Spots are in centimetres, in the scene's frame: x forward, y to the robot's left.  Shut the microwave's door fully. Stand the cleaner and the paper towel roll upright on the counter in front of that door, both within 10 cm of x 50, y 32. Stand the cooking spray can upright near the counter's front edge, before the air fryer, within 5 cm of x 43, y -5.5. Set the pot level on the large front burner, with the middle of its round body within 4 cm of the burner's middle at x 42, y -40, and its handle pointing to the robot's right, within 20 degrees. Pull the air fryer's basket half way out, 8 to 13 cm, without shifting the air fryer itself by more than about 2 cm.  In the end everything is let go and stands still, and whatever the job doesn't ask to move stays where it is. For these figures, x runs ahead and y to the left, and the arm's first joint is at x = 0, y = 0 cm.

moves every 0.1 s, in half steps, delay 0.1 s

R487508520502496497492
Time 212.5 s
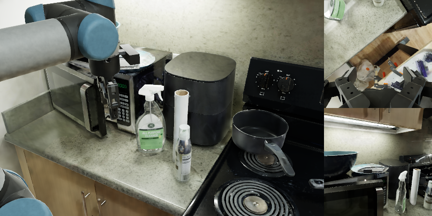C528 R465598427502600501539500408085

R477514542503492495492
R457528574505486489479
R446534591506484487487
R435542606507480485473
R433544609507480485485
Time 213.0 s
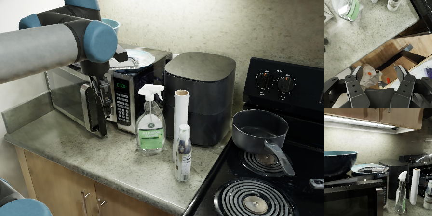C528 R457602441509599505547500412064

R432546611507480485470
R432546611508480486482
R435544610510480487471
R435544610510478487485
R435542610510480487473
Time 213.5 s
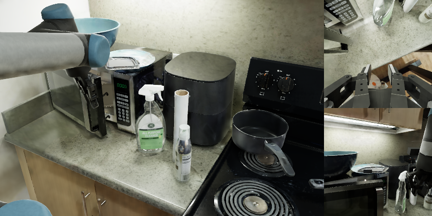C528 R442611467519597515561501421026

R434542612508480486486
R438540608506486490482
R443538604505490491495
R457530581504496498495
R466522563
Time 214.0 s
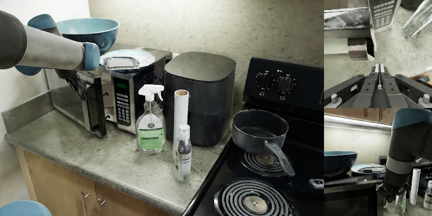C528 R428620492524594524570500429001

R484512530
R493506512
hold
hold
hold
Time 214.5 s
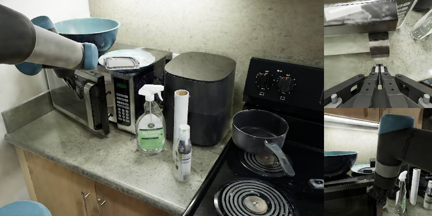C528 R425622498524594524570500429002

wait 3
R514502511
R528502524
R538502533
R539500536
R541500537
R540498539
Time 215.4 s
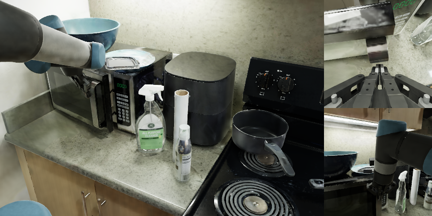C528 R432622503524594524570500429002

R536498536
R535498535
R529500529
R525500525
R515498514
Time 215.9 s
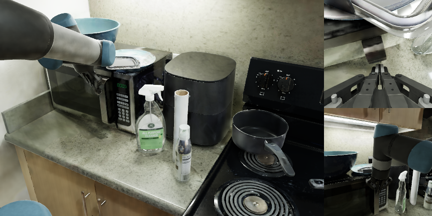C528 R439622511524594524570500429002

R507498507
hold
hold
R501500503
R502500504
R502500504
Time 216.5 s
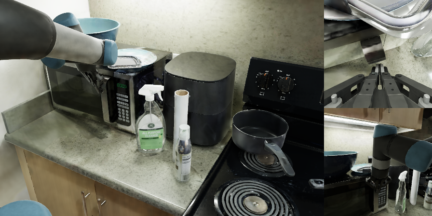C528 R440622512524594524570500429002

R502500504
R500500500
hold
R499500497
R500498500
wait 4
R504480482
R508460465
R525430440499514502514
R540416431499528502509
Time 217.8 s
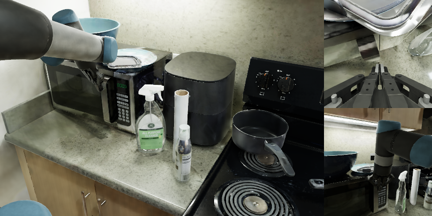C528 R441618508524594524570500428002

R563420436498548503528
R575432450498558503517
R585452465497566505533
R588460472497566505522
R597478480499566506524
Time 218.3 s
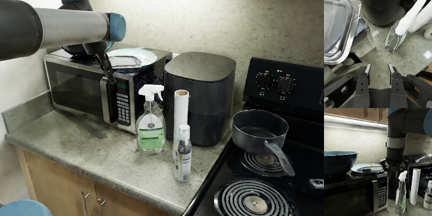C528 R457603496528595511536500407035

R604488484500566504514
R608504489500562504511
R606512495500556504500
R585516499500544504500
R566514500501532503500
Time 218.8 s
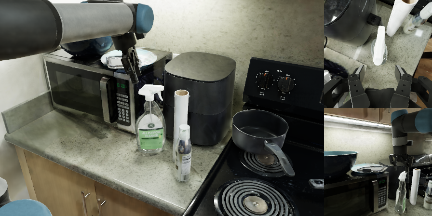C528 R480602493526596497488500401056

R531508500500516500500
R513504501500506500500
hold
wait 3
R507522497
R512542496
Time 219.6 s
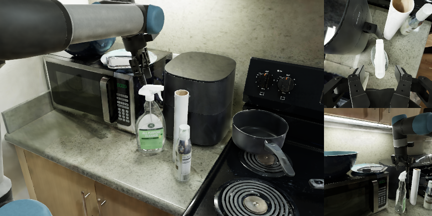C528 R486604493525597494478500402056

R515558495
R515560495
R515554495
R512548496
R507530497
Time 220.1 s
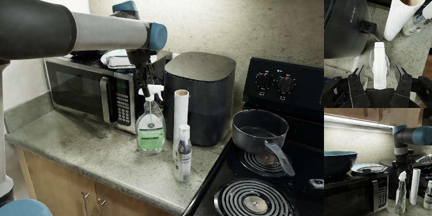C528 R489615492525597494478500402056

R501516498
R501504498
hold
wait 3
R498500499500500500460
R499498497500500500460
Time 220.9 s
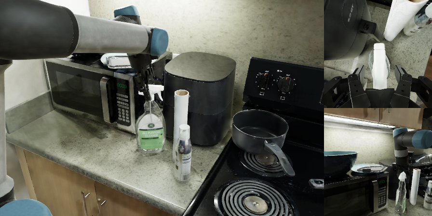C528 R490618492525597494478500402055

R499498497500500500460
R498498499500500500460
R498498499500500500470
R498498499500500500470
R492474498500498500470
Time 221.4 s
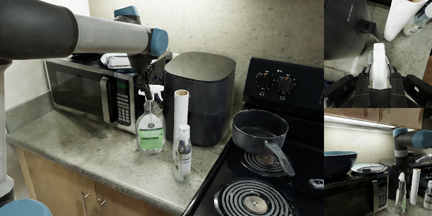C528 R490618492525597494478500402030

R485450498500496500490
R454448495500486500490
R426466494501476498490
R386484491501464498490
R370490490503458499490
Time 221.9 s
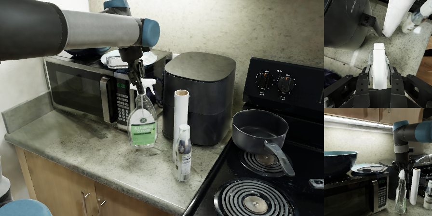C528 R480611491525597496488499401030

R355492495502450501490
R355494502502448501490
R353494513501444498490
R355494519501442498490
R357494534501440498490
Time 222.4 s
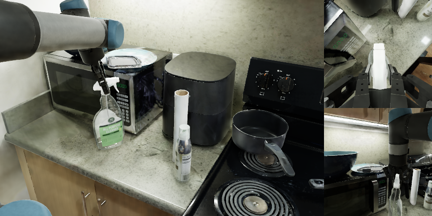C528 R447611491525597507528499404030

R360494545500442500490
R366494565502442501490
R373494577502444501490
R389496582503448499490
R401498577501454498490
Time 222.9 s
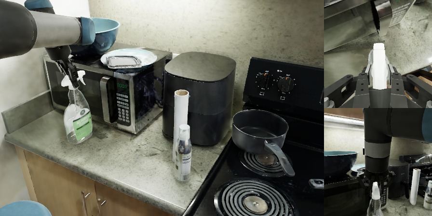C528 R417610503519597517568500426030

R429516557501468498490
R451532541502478501490
R480538518502490501490
R490530508
R499516502
